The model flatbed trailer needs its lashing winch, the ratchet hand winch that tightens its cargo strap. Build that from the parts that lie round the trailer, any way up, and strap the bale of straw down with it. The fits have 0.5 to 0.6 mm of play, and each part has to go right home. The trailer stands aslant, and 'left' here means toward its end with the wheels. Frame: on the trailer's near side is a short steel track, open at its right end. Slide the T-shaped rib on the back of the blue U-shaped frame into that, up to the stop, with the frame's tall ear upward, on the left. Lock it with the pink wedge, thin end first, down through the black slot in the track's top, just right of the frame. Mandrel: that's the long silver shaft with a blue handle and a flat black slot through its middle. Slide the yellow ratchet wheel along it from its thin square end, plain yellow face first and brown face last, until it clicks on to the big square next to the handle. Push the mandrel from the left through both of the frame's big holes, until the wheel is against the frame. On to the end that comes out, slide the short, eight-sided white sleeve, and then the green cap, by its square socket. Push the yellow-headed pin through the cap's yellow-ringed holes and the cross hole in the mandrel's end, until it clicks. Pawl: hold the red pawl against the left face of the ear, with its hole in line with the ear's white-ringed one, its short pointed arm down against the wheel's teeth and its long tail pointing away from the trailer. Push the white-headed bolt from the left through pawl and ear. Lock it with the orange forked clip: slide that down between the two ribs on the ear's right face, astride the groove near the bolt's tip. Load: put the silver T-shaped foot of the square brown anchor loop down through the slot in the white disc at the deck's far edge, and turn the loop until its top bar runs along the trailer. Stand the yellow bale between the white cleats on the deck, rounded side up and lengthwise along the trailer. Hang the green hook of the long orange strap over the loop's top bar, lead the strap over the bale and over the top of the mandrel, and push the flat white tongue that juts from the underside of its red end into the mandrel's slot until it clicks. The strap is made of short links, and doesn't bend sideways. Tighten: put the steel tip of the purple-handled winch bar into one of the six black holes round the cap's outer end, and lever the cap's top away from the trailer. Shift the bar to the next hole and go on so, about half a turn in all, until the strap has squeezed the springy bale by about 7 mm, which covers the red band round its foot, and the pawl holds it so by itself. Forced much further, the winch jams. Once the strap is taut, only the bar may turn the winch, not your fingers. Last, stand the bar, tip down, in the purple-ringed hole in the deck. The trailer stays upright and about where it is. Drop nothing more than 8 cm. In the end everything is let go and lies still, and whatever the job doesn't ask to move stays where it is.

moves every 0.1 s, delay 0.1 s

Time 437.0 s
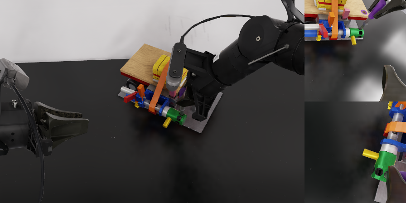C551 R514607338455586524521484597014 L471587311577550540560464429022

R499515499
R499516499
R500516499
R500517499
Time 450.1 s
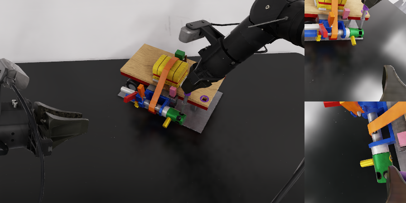C551 R518608346446584506562535570014 L471587311577550540560464429022

hold
R500502500
R500502500
R500503500
R500504499
R500505499
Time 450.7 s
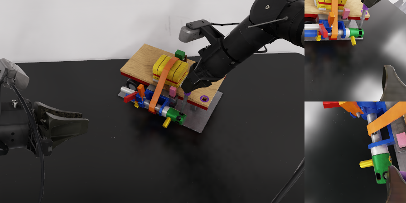C551 R518608346446584507563535570014 L471587311577550540560464429022

R500506498
R500507498
R499508497
R499509497
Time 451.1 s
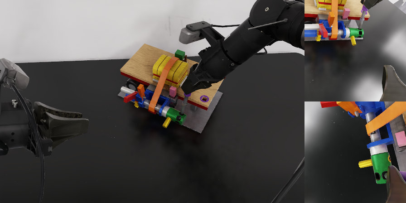C551 R518609346446584507563535569014 L471587311577550540560464429022

R498511497
R498511497
R499512497
R499510497
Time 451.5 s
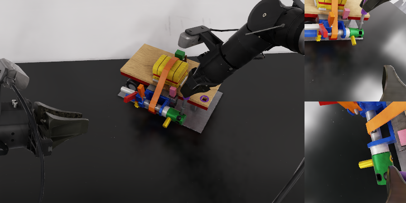C551 R518611346446584507563535569015 L471587311577550540560464429022

R499510497
R499511497
R499509498
R499507498
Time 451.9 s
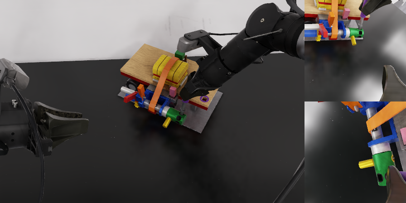C551 R517613345446584507563535569014 L471587311577550540560464429022

R500505498
R500504498
R500504499
R500504499
R500504499
R500503499
